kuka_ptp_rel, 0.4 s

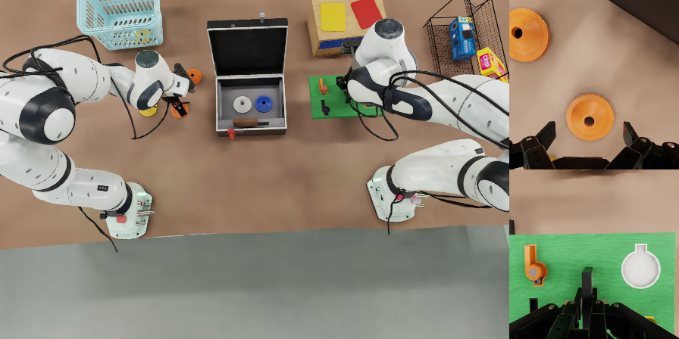R joints 13 -27 16 -157 9 132 23, 322 -348 192, 0 0 -100, -3 -100 0, 13. L joints -10 8 -19 -151 8 159 24, 371 314 43, 0 0 -100, -86 -51 0, 89. Camera -156 16 1217, 20 0 -98, -6 -100 -1

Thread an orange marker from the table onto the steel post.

R: GRIP(0.2)
L: PTP_REL {A1 -0.48, A2 4.67, A3 1.73, A4 0.69, A5 5.37, A6 3.64, A7 -3.82}
